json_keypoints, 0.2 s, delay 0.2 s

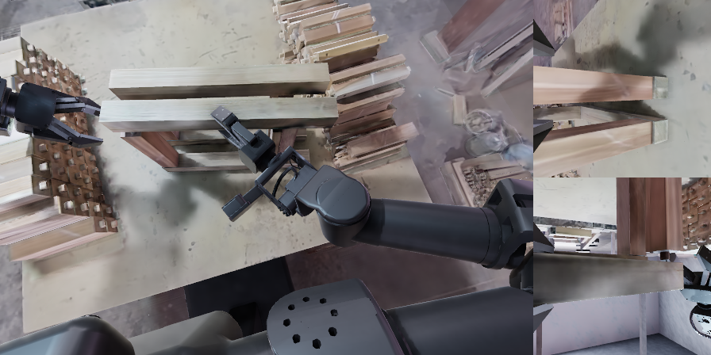R 391 -181 302, 86 51 1, 0 -2 100, 45. L 469 79 266, -16 -69 -71, 97 -23 0, 60. Camera 149 -201 725, 24 -8 -97, -27 -96 1
{"right": {"points": [287.8, -242.4, 300.0, 391.1, -180.5, 269.1, 390.9, -181.7, 334.1]}, "left": {"points": [488.2, 160.9, 351.5, 507.6, 69.5, 266.3, 429.7, 88.0, 266.3]}}

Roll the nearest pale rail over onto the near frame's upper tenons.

{"right": {"points": [286.3, -239.8, 298.3, 389.4, -178.3, 289.8, 389.4, -178.6, 309.7]}, "left": {"points": [488.2, 160.9, 351.6, 507.8, 69.4, 266.3, 429.5, 88.0, 266.3]}}
